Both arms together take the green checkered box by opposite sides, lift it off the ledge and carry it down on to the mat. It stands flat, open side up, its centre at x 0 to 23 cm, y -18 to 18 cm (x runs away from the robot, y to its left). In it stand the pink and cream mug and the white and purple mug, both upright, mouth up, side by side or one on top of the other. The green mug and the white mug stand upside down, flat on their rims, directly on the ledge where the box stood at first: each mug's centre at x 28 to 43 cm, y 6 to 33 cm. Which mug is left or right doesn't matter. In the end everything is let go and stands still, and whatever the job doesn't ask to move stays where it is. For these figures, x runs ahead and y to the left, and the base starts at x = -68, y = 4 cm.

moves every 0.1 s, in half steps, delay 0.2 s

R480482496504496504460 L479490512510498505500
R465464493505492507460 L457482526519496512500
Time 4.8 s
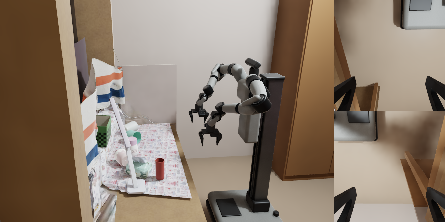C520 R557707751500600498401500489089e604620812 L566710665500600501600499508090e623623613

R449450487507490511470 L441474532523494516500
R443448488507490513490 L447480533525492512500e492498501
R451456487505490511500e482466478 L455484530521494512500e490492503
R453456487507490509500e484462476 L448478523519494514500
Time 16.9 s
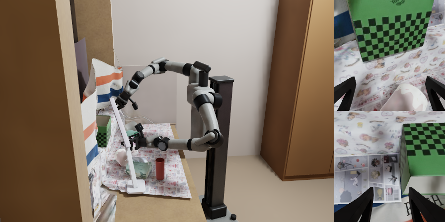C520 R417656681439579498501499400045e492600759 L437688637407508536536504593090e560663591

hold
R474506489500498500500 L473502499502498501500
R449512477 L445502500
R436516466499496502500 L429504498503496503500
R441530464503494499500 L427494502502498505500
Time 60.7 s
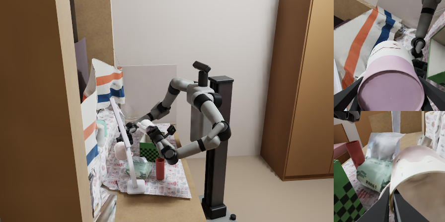C520 R438709656531506405406519471004e494677753 L477668629460490591540588527066e568649584

hold
hold
hold
hold
hold
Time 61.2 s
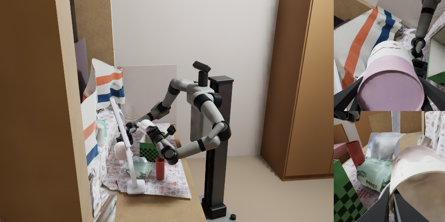C520 R438709656531505405406519471004e494677754 L477668629460490591540588527066e568649584

hold
R502486505506494508497
R507476511513488517497
R507464517520482526497
R505458523523480531497
R508458524523478531497
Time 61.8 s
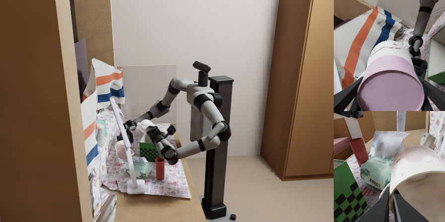C520 R440706657535512407407515467004e493674756 L477668629460490591540588527066e568649584

R510462525523478530497
R508464524523478530497
R506462524523480530497
R506462524523480531497
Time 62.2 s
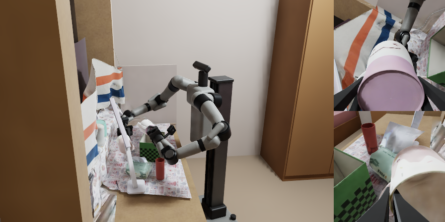C520 R442698661543533416411502455004e489663761 L477668629460490591540588527066e568649584

R508462524525478532497
R508464524525478530497
R506462524523480530497
R508464524523480531497
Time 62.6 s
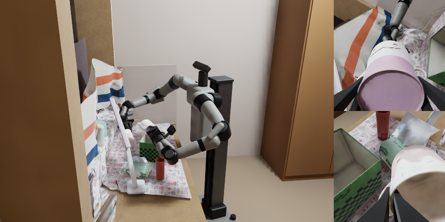C520 R444691666546554430419493442004e487653765 L477668629460490591540588527066e568649584

R511466523523480531497
R513466522523478530497
R513466522523478530497
R515468522523478530497e501438504
